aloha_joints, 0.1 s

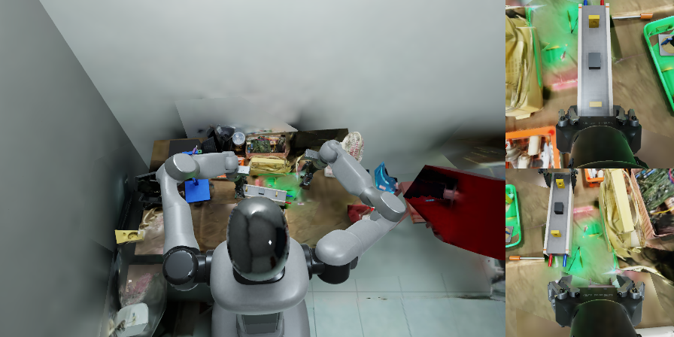R joints -15 42 -34 74 6 -28 -65, 528 -256 100, 9 34 -94, 97 -25 0, 90. L joints 161 77 -71 -63 -55 9 39, 505 35 25, -6 -25 -97, -97 26 0, 65. Camera -193 9 1502, 49 -1 -87, -6 -100 -2
[2.818, 1.344, -1.232, -1.100, -0.964, 0.162, 0.678, 0.64, -0.263, 0.738, -0.600, 1.289, 0.108, -0.484, -1.138, 0.88]

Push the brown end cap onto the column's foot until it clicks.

[2.819, 1.346, -1.234, -1.101, -0.966, 0.159, 0.682, 0.23, -0.244, 0.748, -0.622, 1.244, 0.078, -0.480, -1.155, 0.88]
